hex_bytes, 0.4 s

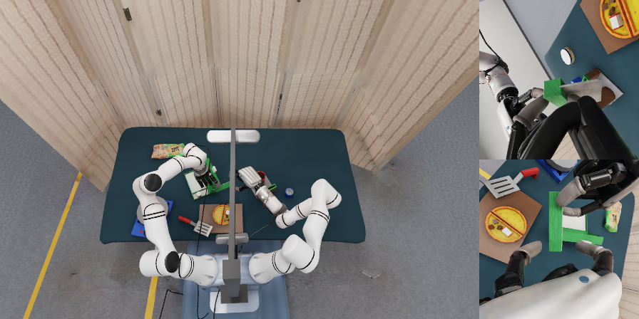R -16 1164 539, -68 72 10, -37 -46 81, 49, tips 13 89 129, 5 132 152, -8 78 94, -25 81 77, -43 76 77. L -86 1174 520, 86 44 -26, -28 82 50, 24, tips 19 95 117, 44 116 141, 34 76 79, 51 74 70, 61 80 51. Camera 1396, 1 87 49, 100 -1 0

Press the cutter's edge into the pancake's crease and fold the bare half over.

8547D590C8547C680A8E68018097F48008008008008008008008008008008008008027FE8048037FE7F8FFF800800800800800800800800800800800800800800800
